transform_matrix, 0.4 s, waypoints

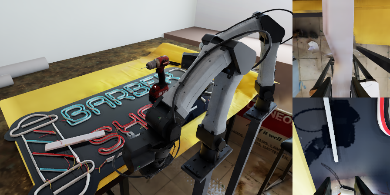R 242 -20 72, 3 2 -100, 99 -10 3, 28. L 79 451 53, 31 -2 -95, -2 -100 2, 23. Camera -219 720 571, 64 -56 -52, -66 -75 0
right matrix: 0.097 0.995 0.028 0.242 0.995 -0.098 0.024 -0.020 0.027 0.026 -0.999 0.072; gripper: 0.028
left matrix: 0.949 -0.021 0.313 0.079 -0.015 -1.000 -0.023 0.451 0.313 0.017 -0.949 0.053; gripper: 0.023

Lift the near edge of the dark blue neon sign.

right matrix: 0.005 1.000 -0.001 0.238 1.000 -0.005 -0.008 -0.007 -0.008 -0.001 -1.000 0.062
left matrix: 0.948 0.002 0.320 0.073 0.002 -1.000 -0.002 0.463 0.320 0.003 -0.948 0.019; gripper: 0.000
